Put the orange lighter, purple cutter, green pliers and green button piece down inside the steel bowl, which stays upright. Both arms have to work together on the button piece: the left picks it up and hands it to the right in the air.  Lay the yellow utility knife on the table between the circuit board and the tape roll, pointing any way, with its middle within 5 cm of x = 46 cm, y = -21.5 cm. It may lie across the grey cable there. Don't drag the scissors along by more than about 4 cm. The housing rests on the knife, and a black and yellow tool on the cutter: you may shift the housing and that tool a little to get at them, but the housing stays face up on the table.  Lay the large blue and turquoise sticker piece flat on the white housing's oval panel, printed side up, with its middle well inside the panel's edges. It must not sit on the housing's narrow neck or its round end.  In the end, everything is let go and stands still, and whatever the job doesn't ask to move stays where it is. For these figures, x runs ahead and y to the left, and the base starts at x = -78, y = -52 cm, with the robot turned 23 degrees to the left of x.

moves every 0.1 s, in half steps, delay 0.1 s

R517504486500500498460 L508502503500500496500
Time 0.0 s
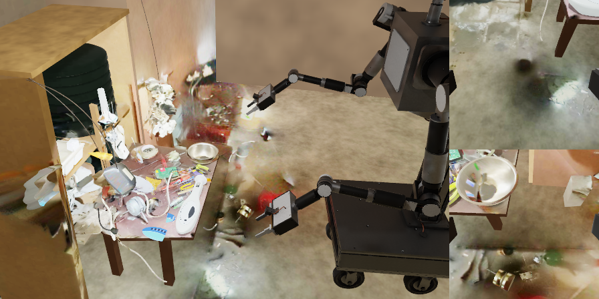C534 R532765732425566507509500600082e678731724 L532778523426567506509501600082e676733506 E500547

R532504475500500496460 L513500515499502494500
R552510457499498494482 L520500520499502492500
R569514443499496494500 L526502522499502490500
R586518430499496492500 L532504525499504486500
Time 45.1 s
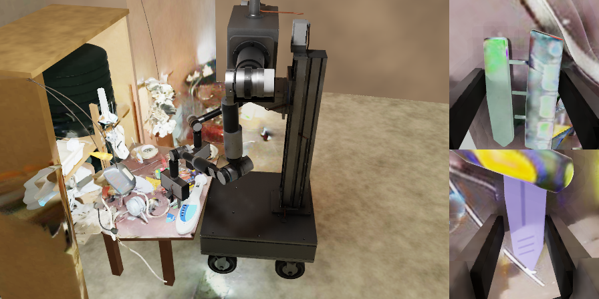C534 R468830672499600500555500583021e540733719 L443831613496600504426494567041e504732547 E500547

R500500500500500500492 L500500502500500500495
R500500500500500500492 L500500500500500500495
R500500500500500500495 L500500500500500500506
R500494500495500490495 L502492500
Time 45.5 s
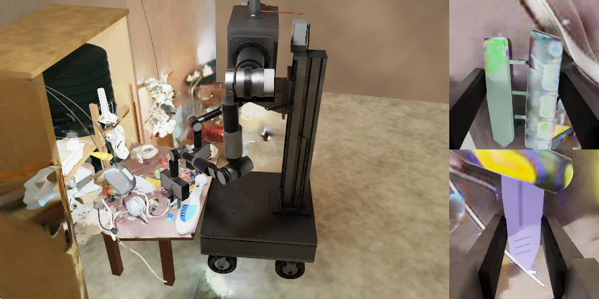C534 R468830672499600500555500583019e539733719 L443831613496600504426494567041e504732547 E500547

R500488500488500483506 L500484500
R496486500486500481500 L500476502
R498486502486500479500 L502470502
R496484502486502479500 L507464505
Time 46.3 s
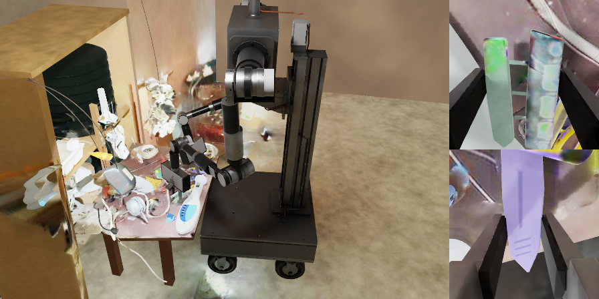C534 R472824670528594481555501583019e531732720 L445816616498600505428495569041e505733545 E500547

R540464480 L533466533504508496500
R523446510501490508500 L540470536505508493500
R502428540503482514500 L542474538507510493500
R492454581508476519500 L542478540507510493500
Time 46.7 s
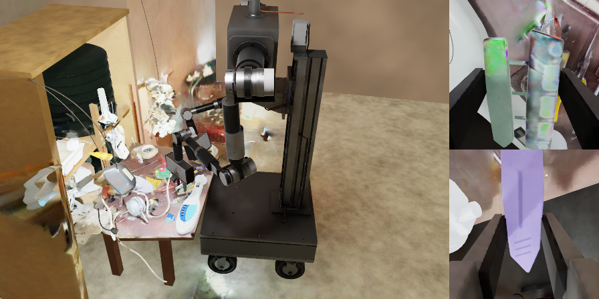C534 R476812672526595483549502587019e537733724 L453810623502600509433495574041e506733547 E500547

R486486608510468525500 L542478540505510493500
R491500619513468527500 L540478536505510493500
R492504623511468527500 L535480535505510493500
R495522601510472521500 L531482531506508495500
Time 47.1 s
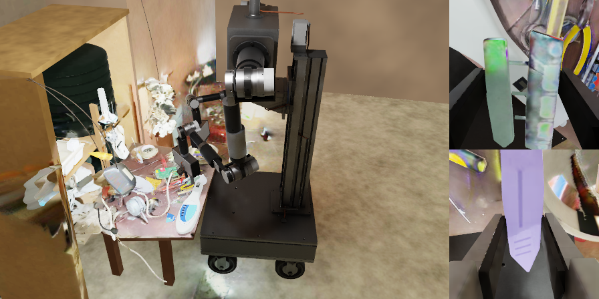C534 R474810696509599495525503597019e544733740 L462805631509599513438495578041e508733550 E500547

R497538579510478517500 L529484527506506495500
R502542542505486510500 L524488520504506496500
R505544514502494504500 L518490518
R502534502 L513492515502502498500
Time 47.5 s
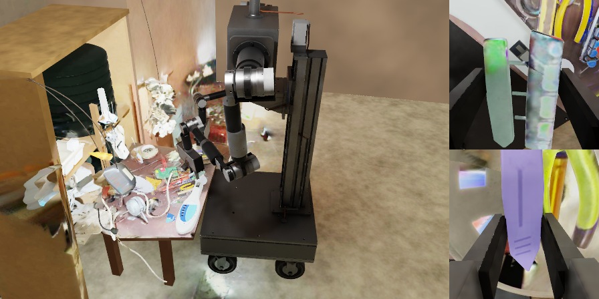C534 R473819706500600500514501599019e549732750 L467802636512598515441495581041e509733552 E500547

R502524500 L511494511502504498500
R502514500 L505498506
hold
hold
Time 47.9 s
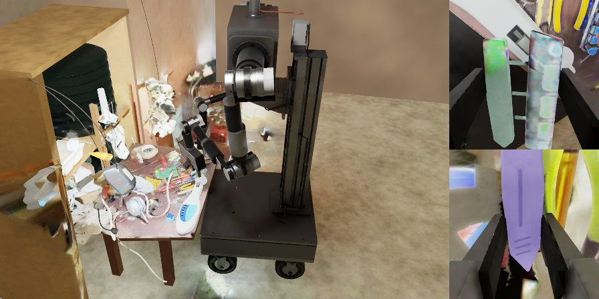C534 R474822706500600500514500599019e550732750 L468801637513598516442494581041e509733553 E500547

hold
R500500500500498500514
R500500500500500500514
hold
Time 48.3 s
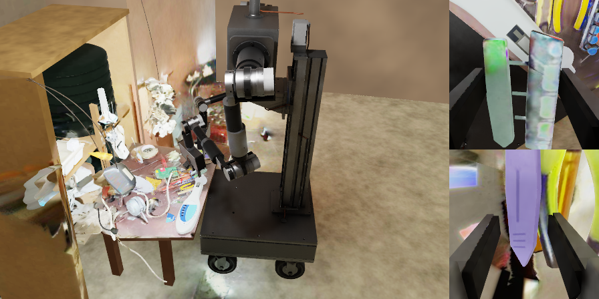C534 R474822706500600500513500599032e550732750 L468801637513598516442494581041e509733553 E500547

hold
hold
hold
R500478500500498502500
R498458498498494504500
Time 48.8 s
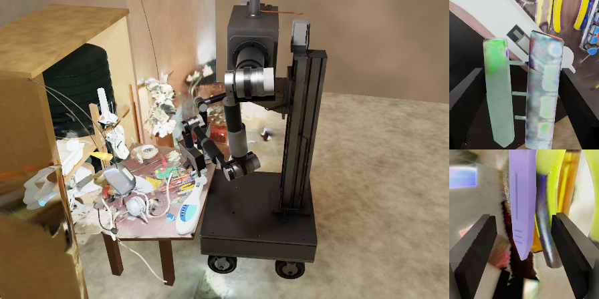C534 R473820706499600500513500599032e551731751 L468801637513598516442494581041e509733553 E500547

R501434488497488512500
R506420481498484518500
R514420453494476527500
R519424428491468535500
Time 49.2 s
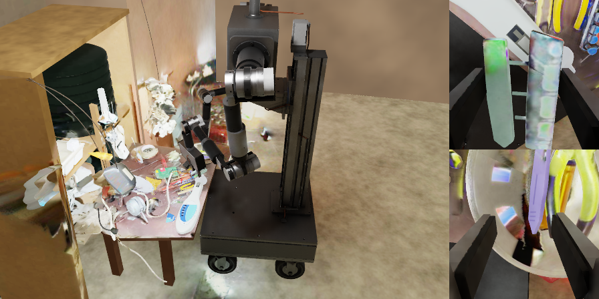C534 R474805700485599496500504600032e557729755 L468801637513598516442494581041e509733553 E500547

R530440409490464539500
R535456398490464541500
R538462394490462541500e565478508
R538462396492462539500e557478505
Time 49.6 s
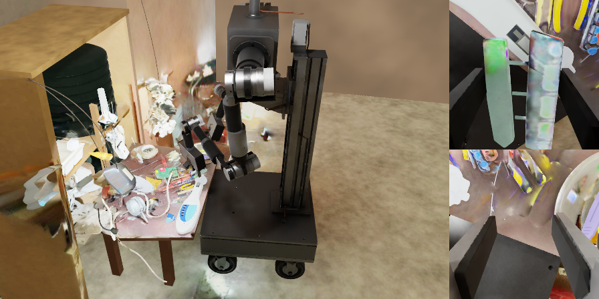C534 R479793679458588480470507595032e570725759 L468801637513598516442494581041e509733553 E500547

R538464396491464537500
R536466394492462539500
R519482406493472529500
R506502419496482518500
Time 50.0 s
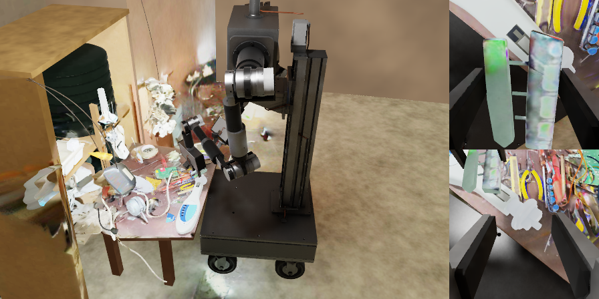C534 R486787657443573462446502584032e576723759 L468801637513598516442494581041e509733553 E500547

R493508442499490510500e500512458
R487512465e498510460
R494508480
R497502494
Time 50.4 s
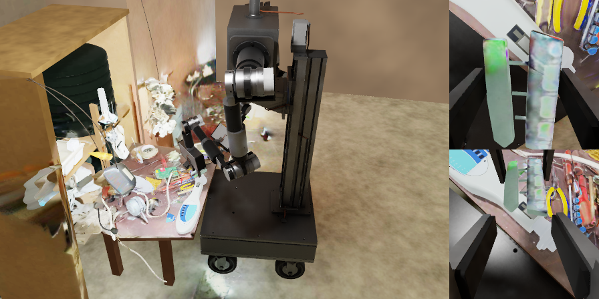C534 R484788648442570459442500582032e576725753 L468801637513598516442494581041e509733553 E500547

hold
hold
hold
R487512495500500500525
R477528488500500500525
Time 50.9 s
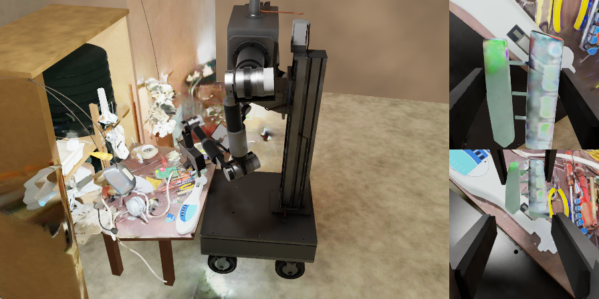C534 R483789647442570459442499582052e575725752 L468801637513598516442494581041e509733553 E500547

R470534483500500500505
R468538483
R472532485
R477526486
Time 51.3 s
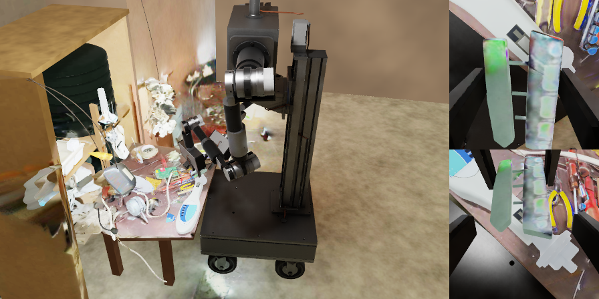C534 R477797644441570459442499582057e570728748 L468801637513598516442494581041e509733553 E500547

R483518488
R487516491
R493508495
hold
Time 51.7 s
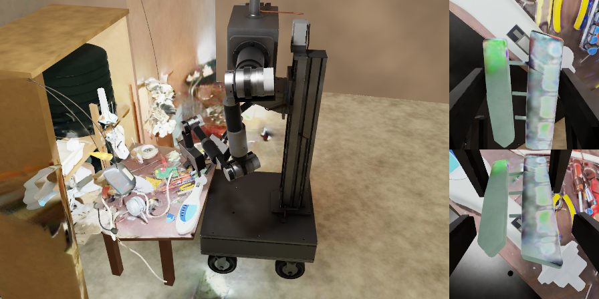C534 R474800642441570459442499582057e567729746 L468801637513598516442494581041e509733553 E500547

hold
hold
R500500500500500500495
R500500500500500500495
R500500500500500500489
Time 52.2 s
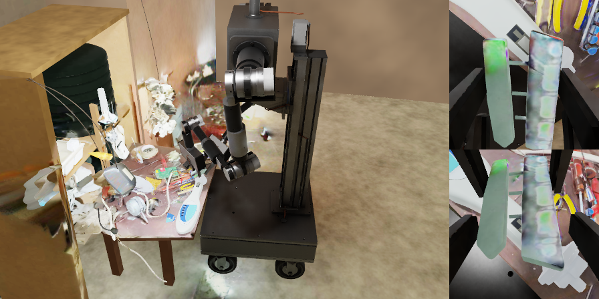C534 R474800642441570459442499582053e566729745 L468801637513598516442494581041e509733553 E500547

R500500500500500500489
R500500500500500500489
R500500500500500500489
R500500500500500500489
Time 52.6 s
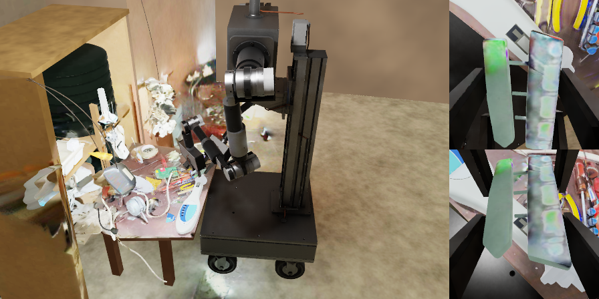C534 R474800642442570459442500582041e566729745 L468801637513598516442494581041e509733553 E500547

R500500500500500500495
R500500500500500500495
R500500500500500500495
R500500500500500500505
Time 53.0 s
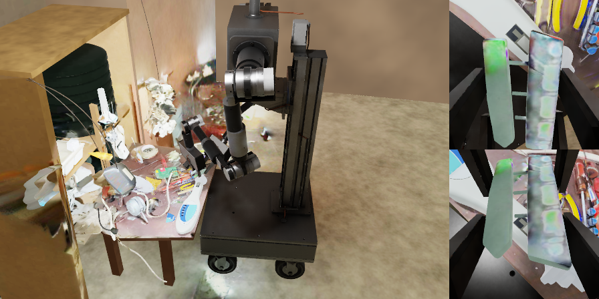C534 R474800642442570459442500582041e566729745 L468801637513598516442494581041e509733553 E500547

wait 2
L500500498500500500521
L500500498500500500521
L500500500500500500505
hold
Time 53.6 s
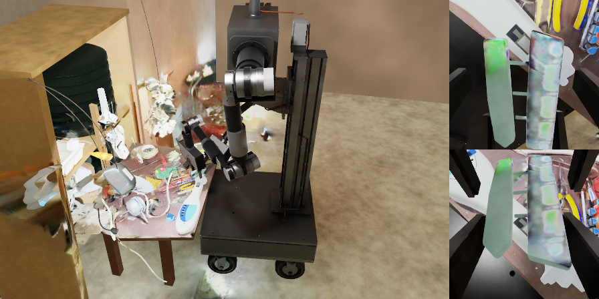C534 R474800642442570459442500582041e567729746 L468801637513598516442494581062e509733553 E500547

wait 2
R515496513 L498478496
R533494525 L495456490
R533498555500510502500 L482448463498506502500
R528500580498518502500 L474446436496510504500
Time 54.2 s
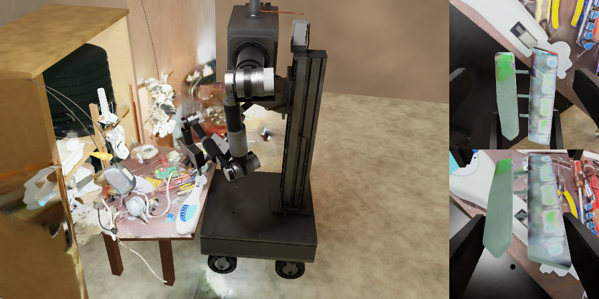C534 R478799647439569460445499583041e573726748 L468794634514598515444495583062e508733549 E500547

R510508602498526502500 L465474407495516509500
R493516615500532504500 L461502387493522509500
R487520618500534504500 L461510381493522509500e505502425
R487520618498536504500 L460512377493522511500e513498424
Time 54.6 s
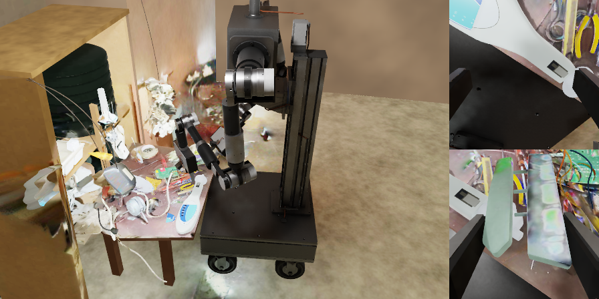C534 R477800671430566474465499594041e587719749 L458791611508599509458495591062e505733535 E500547

R487518618498536504500 L465510381493520509500
R489518614500534502500 L464512377491520509500
R485522614500534504500e540476436 L466510393491518509500
R486526610498534504500e531480423 L471508406493516507500
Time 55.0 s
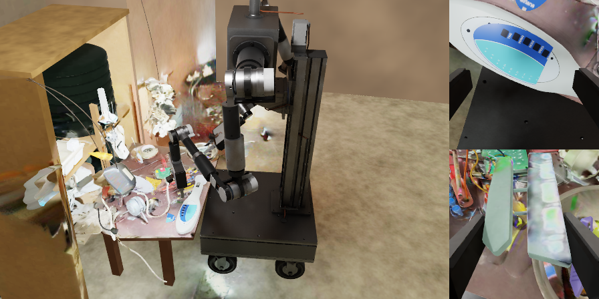C534 R472804695422563493490499599041e597714740 L452793586503600502473499596062e505731518 E500547

R492548583500526502500 L480506432494512505500
R496564545500514500500 L486504453496508504500e507492471
R500558520498508500500 L494502478e509498489
R500546502e483500421 L501502494
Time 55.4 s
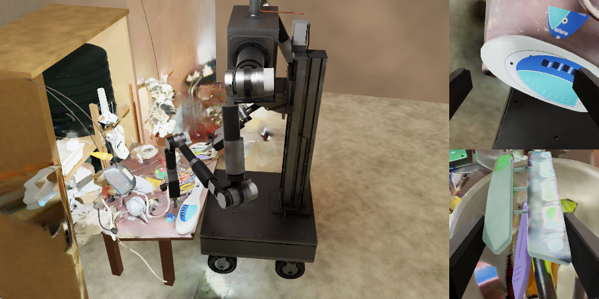C534 R471815708421562503502499600041e598713724 L448793576500600500479500598062e505728510 E500547

R502536504e482500437
R504528500
R502514502
Re496498482
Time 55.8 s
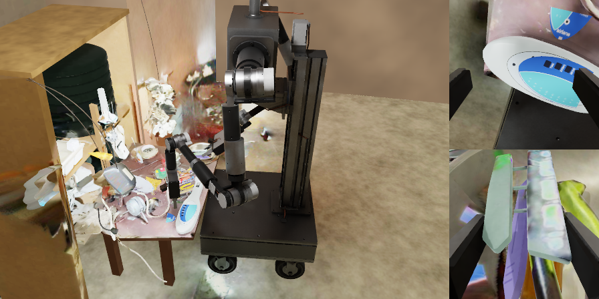C534 R472821707422562503503500600040e595713712 L448794576500600500479500598062e505728509 E500547

hold
hold
hold
R500500498500500500514
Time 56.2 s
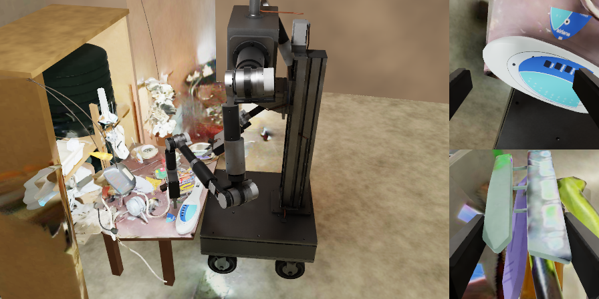C534 R471821708422562503503500600040e594712710 L448794576500600500479500598062e505728509 E500547

R500500500500500500514
hold
hold
hold
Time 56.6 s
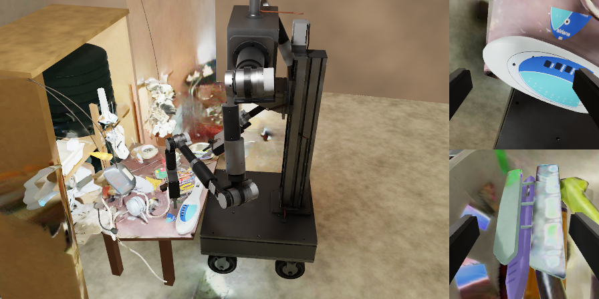C534 R471821707422562503503500600054e595712713 L448794576500600500479500598062e505728509 E500547

hold
R510480495502496498500
R513458493504492496500
R511468493501494494500e517504639 L500496498
R508478453503482488500e487520638
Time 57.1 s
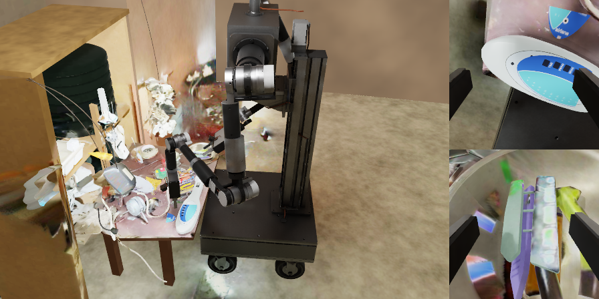C534 R473816707423564502502499600054e595712725 L448794577500600500479500598062e505726509 E500547

R490466419505474485500
R468474393505472485500
R455492384505474485500
R452496374503474486500
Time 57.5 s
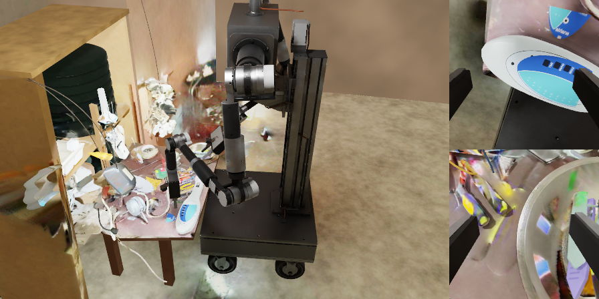C534 R469812686433574491482496598054e584720741 L448794577500600500479500598062e505726509 E500547

R448494376503474486500
R448494376505474485500
R448494376505474485500
R448494376504476484500
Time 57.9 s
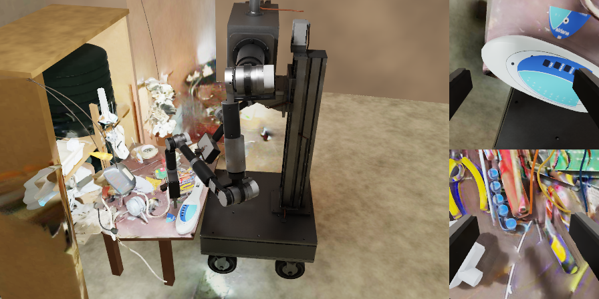C534 R460813660446582482463496593054e562728734 L448794577500600500479500598062e505726509 E500547

R448496378504476484500e394512418
R452506392503476486500
R459518409503478486500
R470524443503484492500
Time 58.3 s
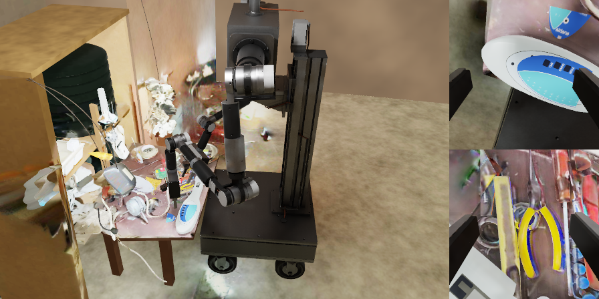C534 R451815637461589476447499585054e542731721 L448794577500600500479500598062e505726509 E500547

R481530474501490494500
R493516491502494496500
R496506502
R498498498
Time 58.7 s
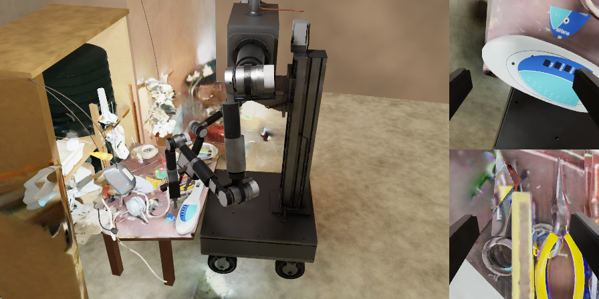C534 R449819634465590476443500582054e533730716 L448794577500600500479500598062e506726509 E500547

hold
hold
hold
R500500498500500500473
R500500500500500500473
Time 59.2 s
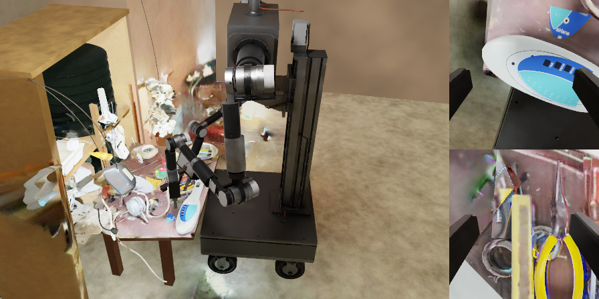C534 R449819633465590476443500582032e533730716 L448794577500600500479500598062e506726509 E500547

R500498500500500500494
hold
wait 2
R496516496500502500500
R493532493500504500500
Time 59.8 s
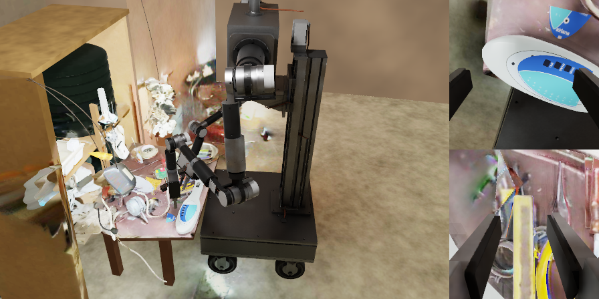C534 R448821633465590476443500582027e532730715 L448794577500600500479500598062e506726509 E500547

R491532491
R489530491
R489522493
R493518495
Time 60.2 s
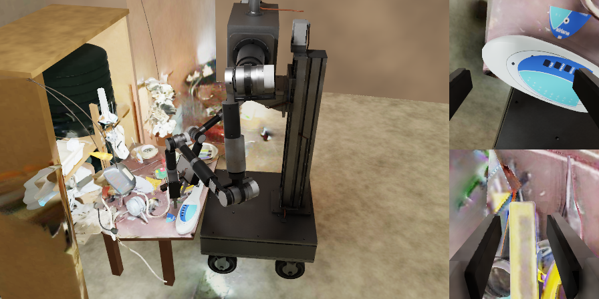C534 R446827632464590476444499583027e529729712 L448794577500600500479500598062e506726509 E500547

R496508496
Re493500509
Re495502509
hold
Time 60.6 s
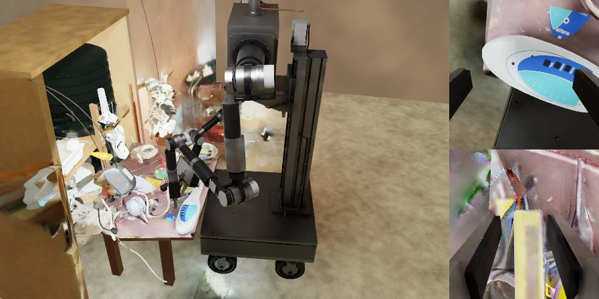C534 R446828630464590476444500583027e527729711 L448794577500600500479500598062e506726509 E500547

hold
hold
R500498500500500500473
R500498502500500500473
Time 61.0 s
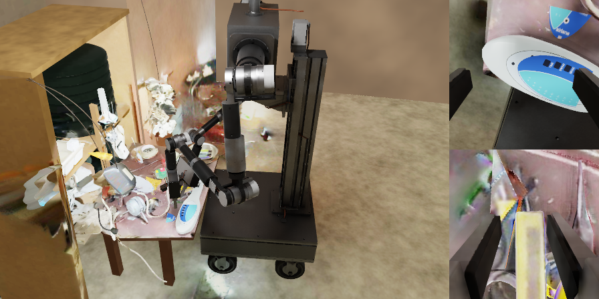C534 R446828630464590476444500583016e527729712 L448794577500600500479500598062e506726509 E500547

R500500502500500500484
R500500500500500500484
R500500500500500500484
hold
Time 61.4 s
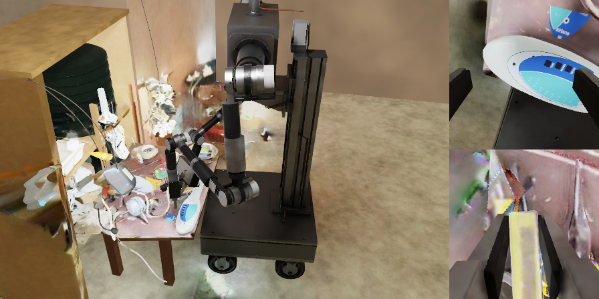C534 R446828631464590476444500583016e526728711 L448794577500600500479500598062e506726509 E500547

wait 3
R485496489
R472496481
R470488479495500507490
R470480481491500513490
R481476488488500519490
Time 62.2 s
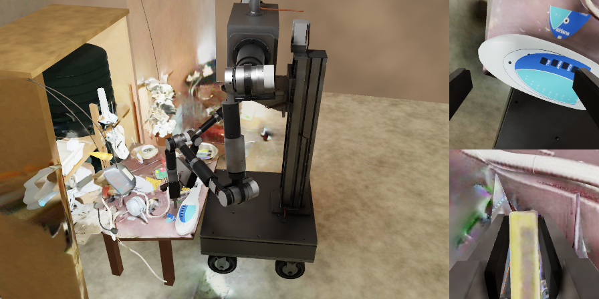C534 R439826627460588473444500583016e525728711 L448794577500600500479500598062e505726509 E500547

R487470491484500524490
R483462490486500521490e519508528
R472452483488500519490e506504520
R470432503497500506490
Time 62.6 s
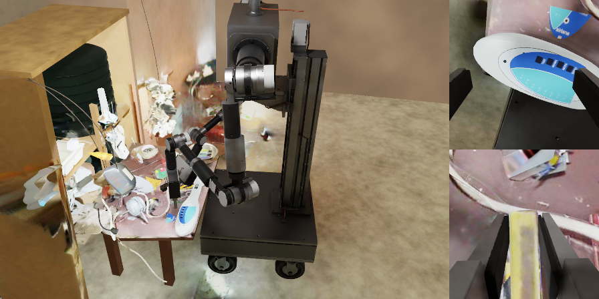C534 R434817623446576464444500583016e527730716 L448794577500600500479500598062e506726509 E500547

R472414525503500494490
R443442558505498493490
R418478586507498491490
R409492597509498489490
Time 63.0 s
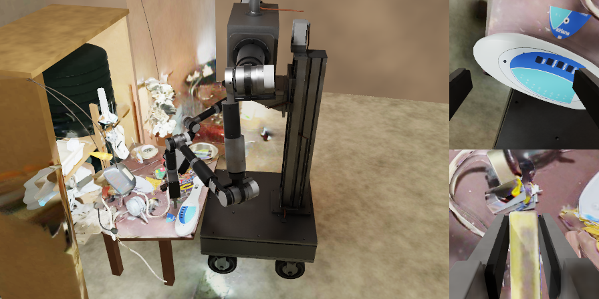C534 R424806634452581466443500582016e520729723 L448794577500600500479500598062e506726509 E500547

R409496597509498489490
R407496597509498489490
R407496597509498489490
R407496597509500491490
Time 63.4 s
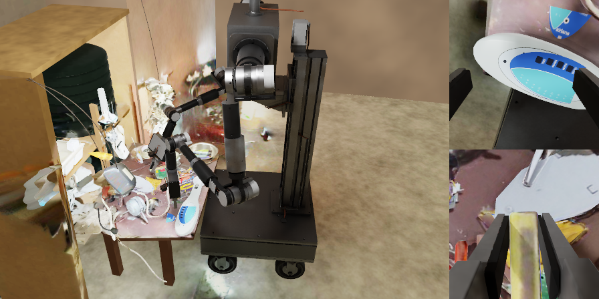C534 R405806654460587471441500581016e503725732 L448794577500600500479500598062e505726509 E500547

R407498597507500489490
R416518588507498489490
R423534580507500491490
R452558549507500493490
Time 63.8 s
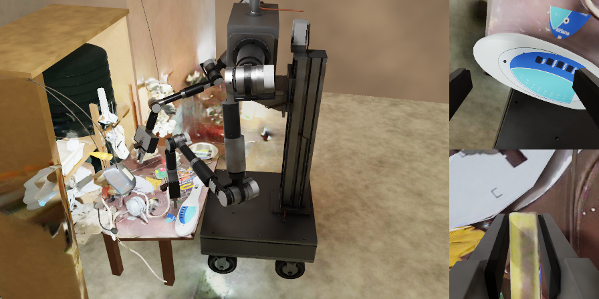C534 R387810675467591476440500580016e488718733 L448794577500600500479500598062e505726509 E500547

R484582518503500494490
R498570500
R504556498
R500538498
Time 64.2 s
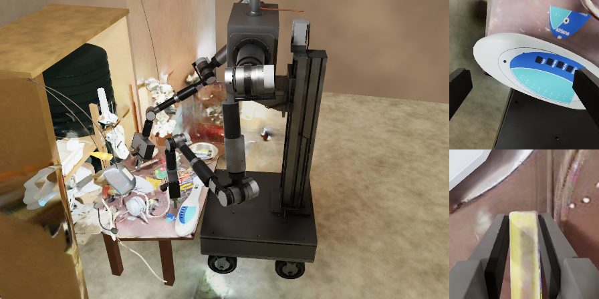C534 R385825678469592477440500580016e480712724 L448794577500600500479500598062e505726509 E500547

R504528500
R502514500
hold
hold
